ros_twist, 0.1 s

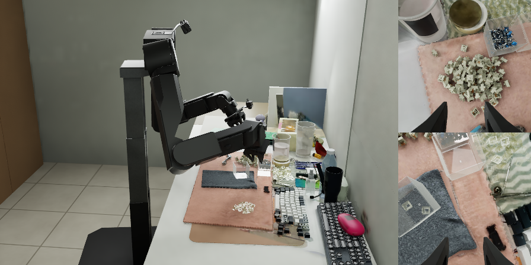R 482 -190 117, 22 36 -91, 85 -53 0, 32. L 468 82 142, 53 -24 -82, -41 -91 0, 35. Base. Camera 166 -1763 810, 5 94 -34, 100 -6 0

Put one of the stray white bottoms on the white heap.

right_twist: {linear: {x: 0.000, y: 0.000, z: 0.000}, angular: {x: 0.00, y: 0.00, z: 0.00}}
right_gripper: {position: 0.033}
left_twist: {linear: {x: 0.000, y: 0.000, z: 0.000}, angular: {x: 0.00, y: 0.00, z: 0.00}}
left_gripper: {position: 0.034}
cmd_vel: {linear: {x: 0.048, y: -0.009}, angular: {z: 0.01}}
